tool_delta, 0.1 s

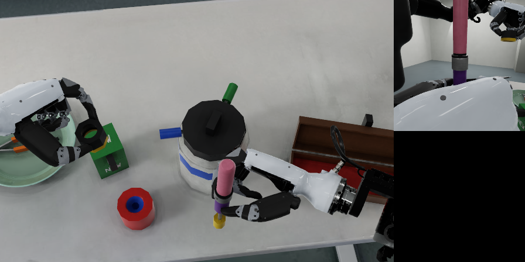R 30 657 234, -89 -8 -45, -45 -2 89, 16, tips -26 120 184, -32 163 205, -38 125 157, -59 130 148, -79 136 140. L -139 572 299, 76 64 -11, 13 2 99, 34, tips 10 112 196, 11 180 203, 23 127 151, 45 133 145, 66 138 140. Camera 888, 0 88 47, 100 0 0

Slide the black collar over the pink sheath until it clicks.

R500500500500500500484t500499500i500500500 L470479489505503506476t500500500i500500500
